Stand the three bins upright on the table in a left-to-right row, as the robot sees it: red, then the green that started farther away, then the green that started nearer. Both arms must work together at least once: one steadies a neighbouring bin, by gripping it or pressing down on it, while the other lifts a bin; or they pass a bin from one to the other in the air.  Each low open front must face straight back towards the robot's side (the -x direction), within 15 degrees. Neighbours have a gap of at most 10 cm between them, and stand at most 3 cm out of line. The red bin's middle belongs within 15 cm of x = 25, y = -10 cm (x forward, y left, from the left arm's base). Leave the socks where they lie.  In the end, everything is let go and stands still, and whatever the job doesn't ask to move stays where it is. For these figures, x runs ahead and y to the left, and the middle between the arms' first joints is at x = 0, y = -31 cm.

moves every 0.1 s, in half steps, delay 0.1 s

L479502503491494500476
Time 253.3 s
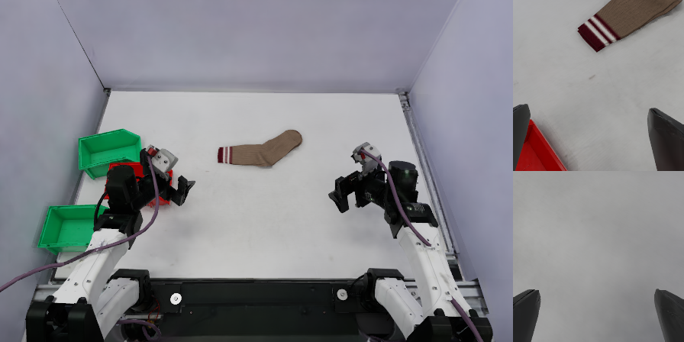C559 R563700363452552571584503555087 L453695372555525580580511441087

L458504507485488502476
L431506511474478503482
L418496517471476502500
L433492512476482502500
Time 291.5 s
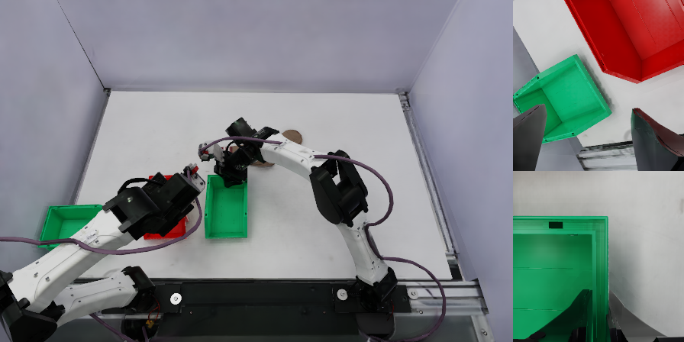C559 R480727378435576493498507600008 L438691341477575562568558455062

L438506496525442484500
L438506496526442485500
L440506495526442485500
L441508494524442486500
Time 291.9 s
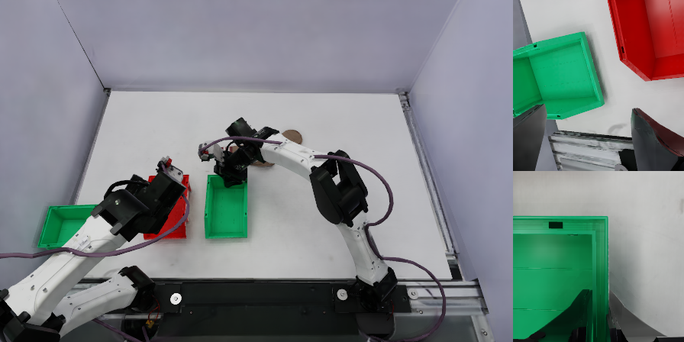C559 R480727378435576493498507600008 L429692340465572561581556480062

L443506493526442485500
L443508493524444486500
L446508494527444487500
L447508495527444487500
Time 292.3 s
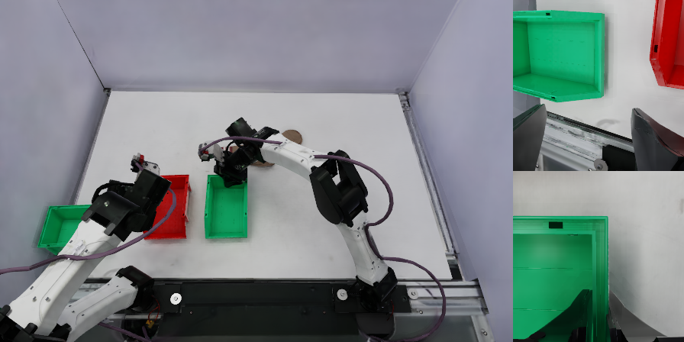C559 R480727378435576493498507600008 L420693338454570555586551508062

L451508498528446489500
L452508500530446488500
L452508500530446488500
L452506500530444488500
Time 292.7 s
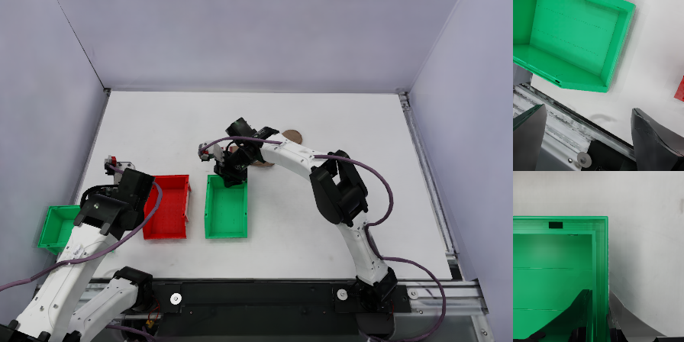C559 R480727378435576493498507600008 L411694335444569546583544535062

L453508501530446488500
L455510502530448488500
L458514503530448488500
L461514504532448487500
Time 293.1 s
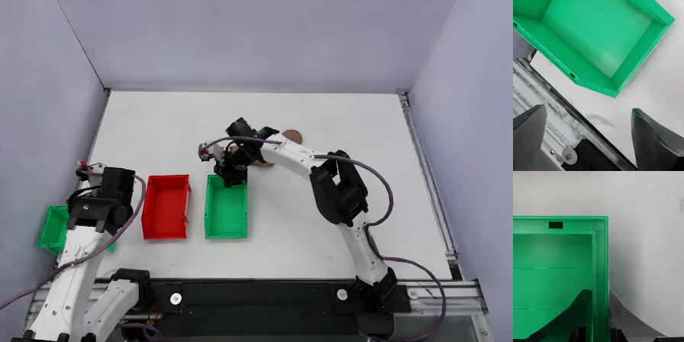C559 R480727378435576493498507600008 L403695332435568535571536560062

L462516505532450487500
L461518504532450487500
L462520505532450487500
L462522505532450487500
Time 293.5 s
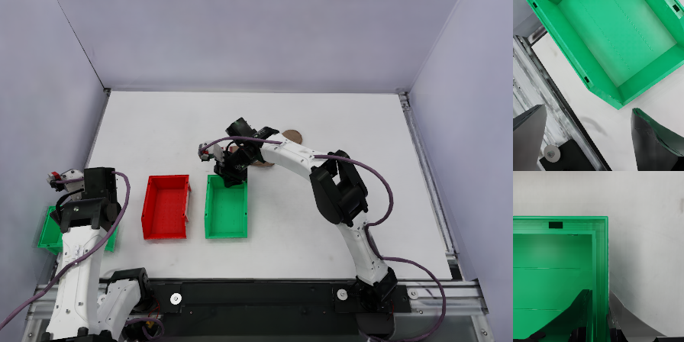C559 R480727378435576493498507600008 L396697329431568524553526581062

L463524507532450487500
L460526506532450487500
L461526508532452487500
L473520513527466492500
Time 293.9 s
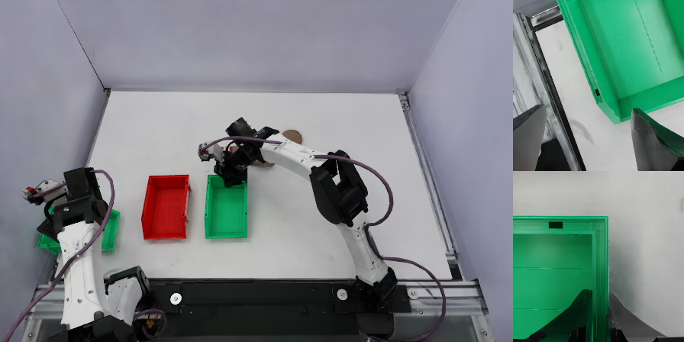C559 R480727378435576493498507600008 L390700326431571512531515594062

L477518515526470492500
L479518516524472493500
L476520511522470494500
L478516510521474497500
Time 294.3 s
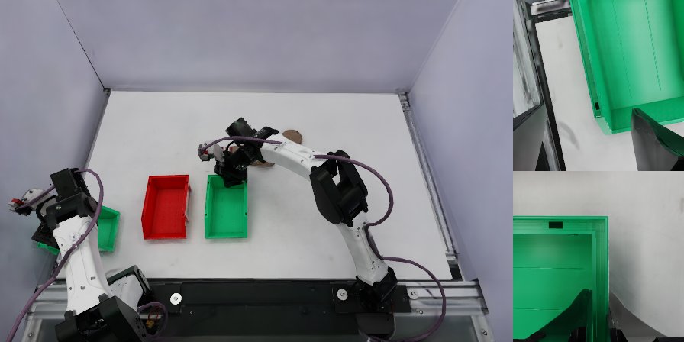C559 R480727378435576493498507600008 L387703325433574505516508598062

L482516513520478498500
L481514511518480499500
L481516511517480497500
L480516509517478497500
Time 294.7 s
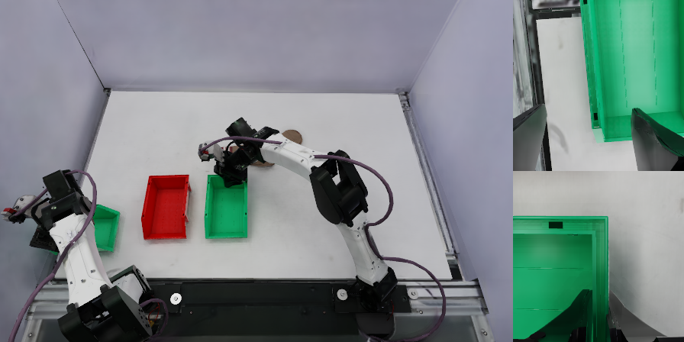C559 R480727378435576493498507600008 L385705324435576501505503600062

L484514512515484498500
L489510513513490502500
L492506514511494503500
L493504513509496504500
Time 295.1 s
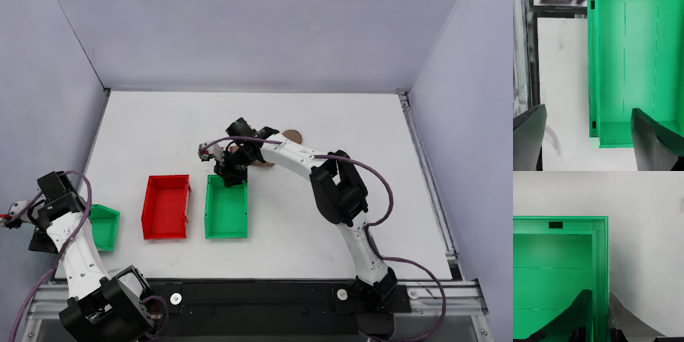C559 R480727378435576493498507600008 L383706324436577499498500600062

L493504513509498504500
L493504513509498504500
L492502511508498502500
L494498510505498502500
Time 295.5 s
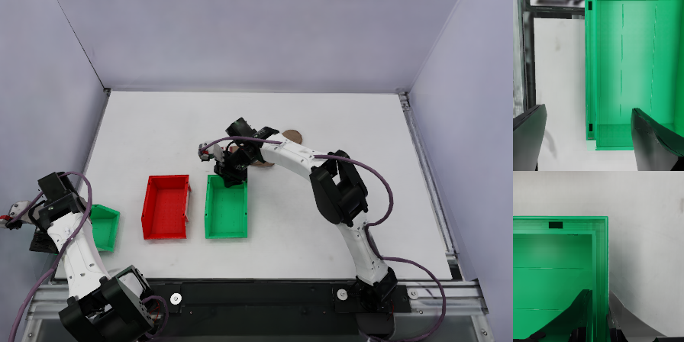C559 R480727378435576493498507600008 L383707324436577500497498600062

L497498506
hold
hold
hold
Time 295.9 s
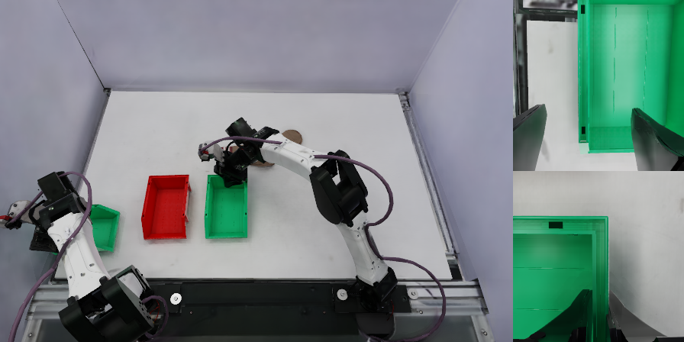C559 R480727378435576493498507600008 L382707326435576501496495600062

hold
R502500499500500500540 L496524500
R502500499500500500540 L491548500
R500500500501500502540 L487574501498502497500
R496498505504500503518 L482584501
